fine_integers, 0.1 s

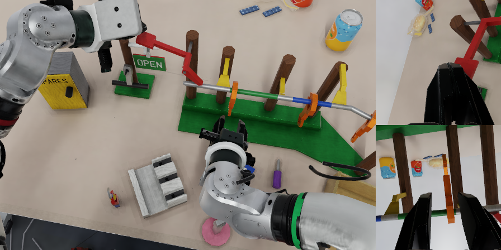R 359 -74 144, 90 2 -43, 3 99 11, 27. L 431 100 266, 67 -52 -53, -73 -33 -60, 0. Camera 75 -59 662, 45 10 -89, 22 -97 0
35948,-7362,14443,1005,20124,863,2662,43102,9967,26626,-20225,17777,-14960,0

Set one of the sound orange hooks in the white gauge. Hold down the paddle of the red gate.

36542,-6979,15028,-463,19325,298,2589,43098,9963,26642,-20223,17777,-14963,0
